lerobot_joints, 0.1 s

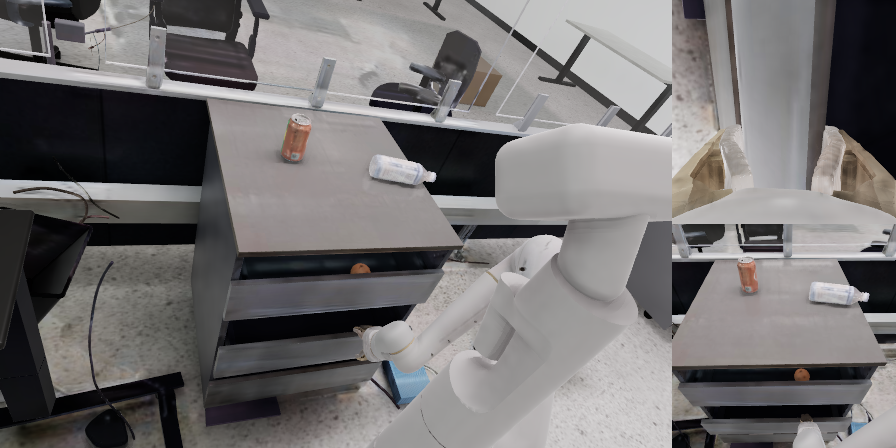R joints -22 47 68 137 -108 63 32, 394 -100 -388, 56 -2 -83, 83 1 56, 64. Camera -208 510 700, 65 -41 -64, -29 -91 29
{"j1.pos": -21.6, "j2.pos": 47.2, "j3.pos": 68.4, "j4.pos": 137.2, "j5.pos": -108.0, "j6.pos": 62.5, "j7.pos": 31.8, "grip.pos": 36}

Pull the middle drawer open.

{"j1.pos": -21.1, "j2.pos": 45.5, "j3.pos": 69.3, "j4.pos": 138.5, "j5.pos": -102.2, "j6.pos": 60.9, "j7.pos": 30.4, "grip.pos": 35}
